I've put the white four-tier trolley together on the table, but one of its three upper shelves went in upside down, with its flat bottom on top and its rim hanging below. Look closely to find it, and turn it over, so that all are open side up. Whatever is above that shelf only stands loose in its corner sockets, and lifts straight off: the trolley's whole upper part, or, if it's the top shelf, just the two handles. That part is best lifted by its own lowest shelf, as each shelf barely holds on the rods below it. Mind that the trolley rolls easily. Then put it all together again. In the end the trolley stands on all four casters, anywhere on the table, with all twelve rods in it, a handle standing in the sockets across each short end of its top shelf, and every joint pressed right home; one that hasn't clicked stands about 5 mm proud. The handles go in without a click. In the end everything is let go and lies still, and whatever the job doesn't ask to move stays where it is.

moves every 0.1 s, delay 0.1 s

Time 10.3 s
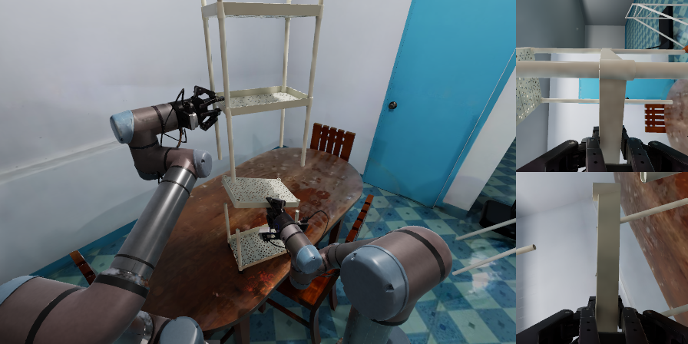C533 R512652433462500592466593485027 L478553439574500567500600500027

R500483499468500577490
R500490499467500580490
R500494499466500582490
R500496499465500584490
R500497499465499585490
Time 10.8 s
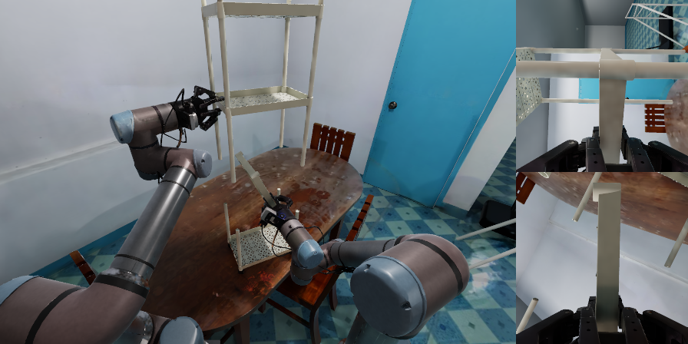C533 R512647433462500592414535464027 L478553439574500567500600500027

R500497499464499587490
R500497500463500588490
R500500499463500589490 L500503500
R500504499462500589490 L500506500
R501515499464500586490 L500519500
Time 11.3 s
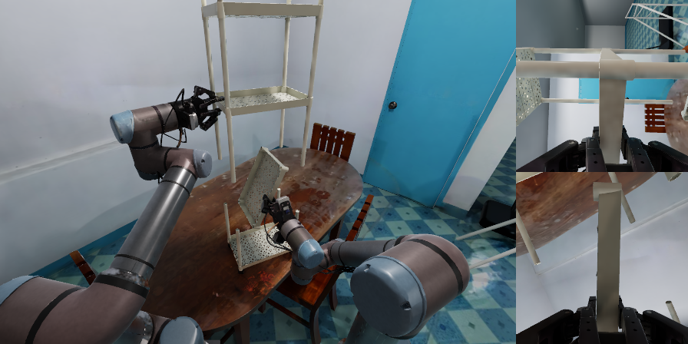C533 R512647433462500592420451467027 L478553439574500567500600500027

R500526499465500583490 L500530500
R500542499470500572490 L500548500
R500553499474500561490 L499563500
R501556499481500545490 L499575499
R501554499488500530490 L499583499
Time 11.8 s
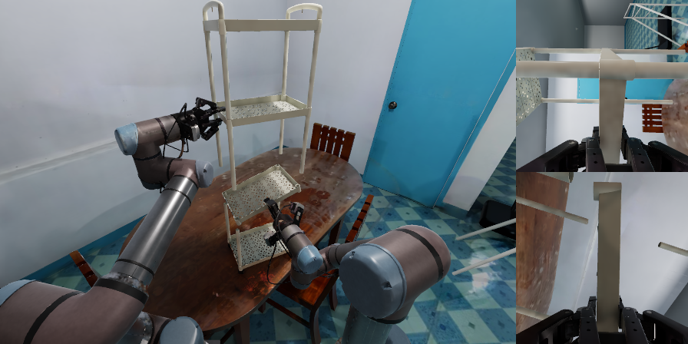C533 R512655433462500592479403491027 L478564439574500567500600500027

R501543499493500518490 L499581499
R501532499496500510490 L499577499
R500521499498500505490 L499563499
R500512499 L499550498
R500506499 L499533499
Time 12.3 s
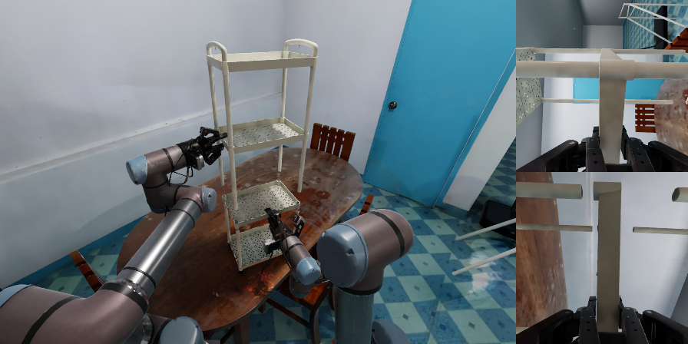C533 R513667433462500592499400499027 L477586439574500567500600500027

R500503499 L499521499
L499511500
L500506500
L500503500
hold
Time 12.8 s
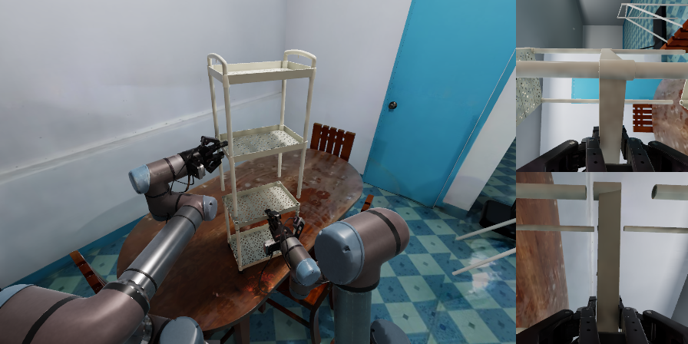C533 R513668433462500592499400500027 L477593438574500567500600500027

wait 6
R500501501
R501502501
R501503501
R501503501
R501502501
R501502501
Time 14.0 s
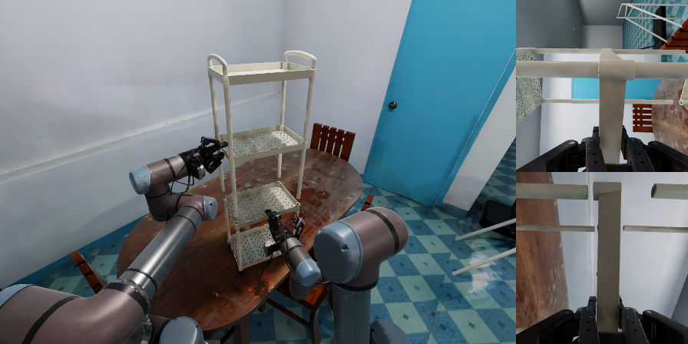C533 R513669433462500592499400500027 L477593438574500567500600500027

hold
hold
hold
hold
hold
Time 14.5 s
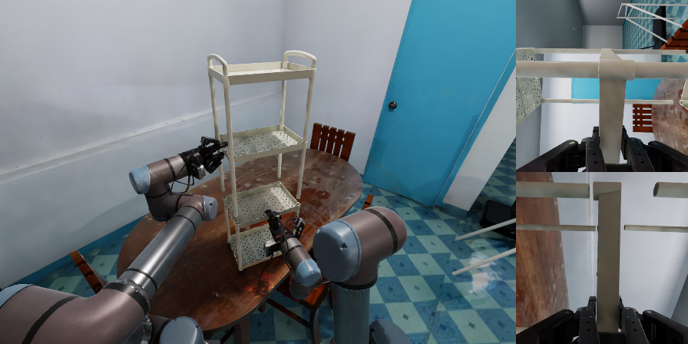C533 R513669433462500592499400500027 L477593438574500567500600500027

hold
hold
R500500499500501501490
hold
hold
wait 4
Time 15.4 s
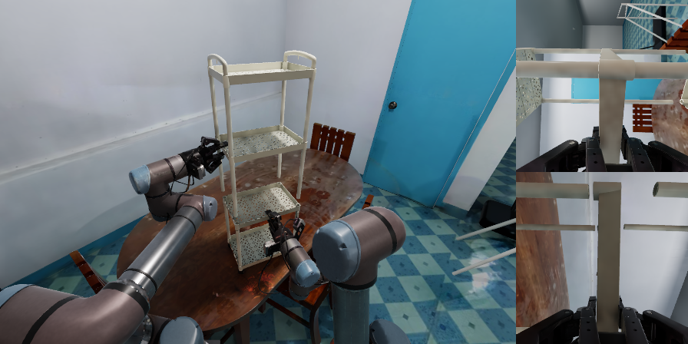C533 R513669433463500593500400500027 L477593438574500567500600500027

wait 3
R500501501
hold
R500503501
R500504501
R500505500
R500507500
R500506500
R500506500
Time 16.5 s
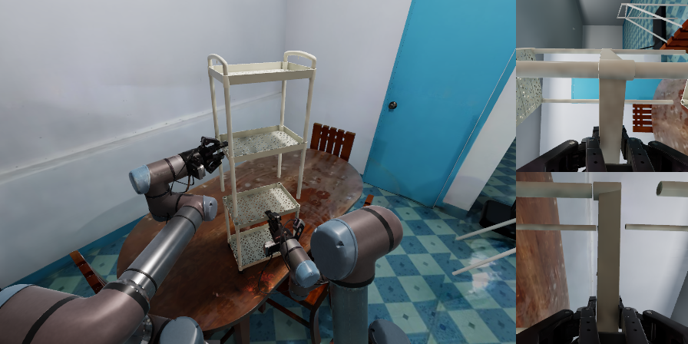C533 R513671433463499593500400500027 L477593438574500567500600500027

R500505499
R500503499
R500502499
hold
hold
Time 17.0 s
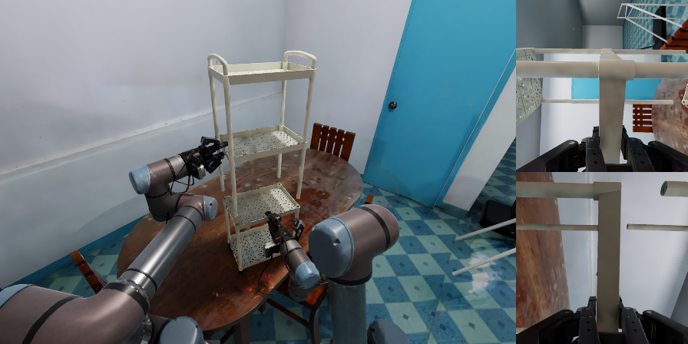C533 R513672433463499593500400500027 L477593438574500567500600500027

hold
R500502500
R500503500
R500505500499500500490
R500507500498500499490
R500508500
R500508500497500499490
R500507501
